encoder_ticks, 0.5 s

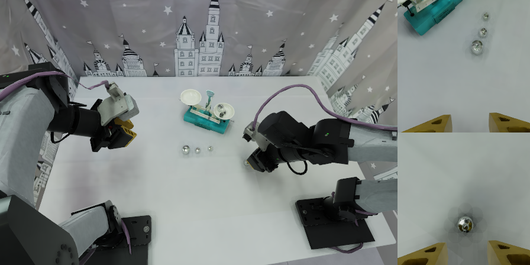R joints 55 71 36 -31 7 14, 165 -105 67, 32 26 -91, 64 -77 0, 26. L joints 13 68 55 -73 44 83, 209 242 184, 21 -66 -72, -95 -32 1, 25. Camera -73 127 626, 51 -11 -85, -11 -99 6
2672,2852,2452,1691,2123,2211,26,2200,2824,2676,1217,2551,2997,25

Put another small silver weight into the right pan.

2673,2851,2443,1697,2127,2212,26,2200,2824,2676,1217,2551,2997,26
